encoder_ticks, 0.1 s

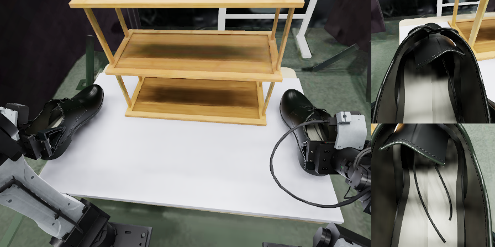R joints -22 47 15 -10 -21 -18, 254 -267 83, 77 8 -63, 10 -99 -1, 80. L joints 72 92 43 -26 69 73, 231 440 117, 92 -19 -35, -20 -98 2, 85. Camera -83 -5 561, 62 13 -77, 13 -99 -6
1797,2588,2218,1931,1805,1842,80,2873,3090,2538,1747,2833,2875,85

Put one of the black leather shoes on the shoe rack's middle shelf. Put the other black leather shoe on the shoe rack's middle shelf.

1797,2588,2218,1932,1805,1842,40,2872,3088,2534,1758,2854,2875,45
